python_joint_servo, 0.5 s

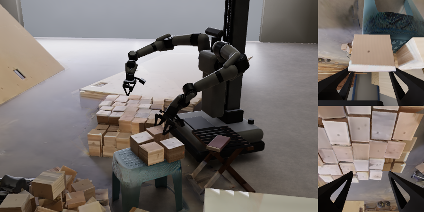R joints -73 53 -72 -72 -28 -47 -59, 473 -296 375, 6 -4 -100, 47 88 -1, 89. L joints -60 77 -70 -104 -76 -19 -27, 479 363 372, 61 13 -78, -21 98 -1, 82. Camera 972 1779 1050, -31 -89 -34, -95 33 0
right.servo_j([-1.279, 0.932, -1.257, -1.257, -0.481, -0.825, -1.026])
right.gripper.move(0.089)
left.servo_j([-1.052, 1.342, -1.229, -1.810, -1.333, -0.336, -0.475])
left.gripper.move(0.082)

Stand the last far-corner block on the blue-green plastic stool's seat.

right.gripper.move(0.090)
left.servo_j([-1.046, 1.339, -1.232, -1.804, -1.336, -0.321, -0.482])
left.gripper.move(0.041)
